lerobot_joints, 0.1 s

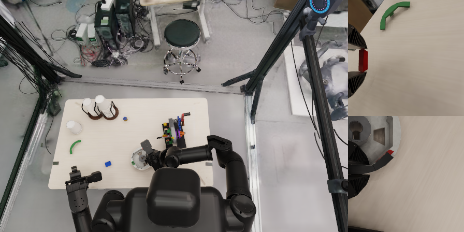R joints 121 -171 -78 -98 -107 16 -67, 320 146 18, 42 26 -87, 52 -86 0, 14. L joints 43 13 40 -120 -77 -3 -49, 206 589 36, 42 49 -76, -85 -9 -53, 34. Camera 48 -5 1288, 38 0 -93, 0 -100 -1
{"right_j1.pos": 121.1, "right_j2.pos": -170.7, "right_j3.pos": -77.5, "right_j4.pos": -98.2, "right_j5.pos": -107.0, "right_j6.pos": 15.5, "right_j7.pos": -66.7, "right_grip.pos": 15, "left_j1.pos": 43.0, "left_j2.pos": 12.8, "left_j3.pos": 40.1, "left_j4.pos": -120.0, "left_j5.pos": -76.9, "left_j6.pos": -3.1, "left_j7.pos": -48.7, "left_grip.pos": 36}

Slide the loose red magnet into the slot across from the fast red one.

{"right_j1.pos": 121.1, "right_j2.pos": -170.7, "right_j3.pos": -77.5, "right_j4.pos": -98.2, "right_j5.pos": -107.0, "right_j6.pos": 15.5, "right_j7.pos": -66.7, "right_grip.pos": 0, "left_j1.pos": 46.2, "left_j2.pos": 9.7, "left_j3.pos": 40.2, "left_j4.pos": -123.1, "left_j5.pos": -72.9, "left_j6.pos": -3.5, "left_j7.pos": -45.2, "left_grip.pos": 0}
